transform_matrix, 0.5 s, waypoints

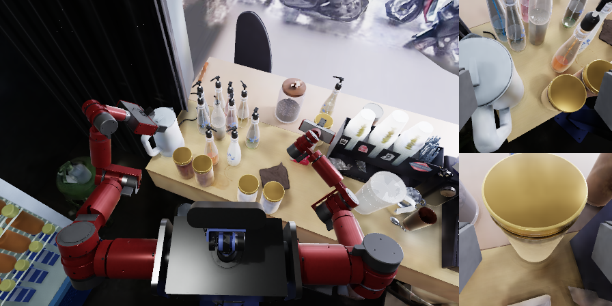R 643 -417 178, 64 -39 -67, -52 -86 0, 77. L 526 301 355, 40 -50 -77, -74 -67 5, 78. Camera -128 -8 1232, 51 1 -86, 3 -100 0
right matrix: 0.569 -0.519 0.638 0.643 -0.347 -0.855 -0.385 -0.417 0.746 -0.002 -0.666 0.178; gripper: 0.077
left matrix: 0.539 -0.741 0.401 0.526 -0.552 -0.670 -0.496 0.301 0.637 0.046 -0.770 0.355; gripper: 0.078

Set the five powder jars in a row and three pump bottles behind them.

right matrix: 0.568 -0.519 0.638 0.655 -0.348 -0.855 -0.385 -0.424 0.746 -0.004 -0.666 0.166; gripper: 0.078
left matrix: 0.538 -0.741 0.403 0.526 -0.551 -0.671 -0.496 0.301 0.638 0.045 -0.769 0.355
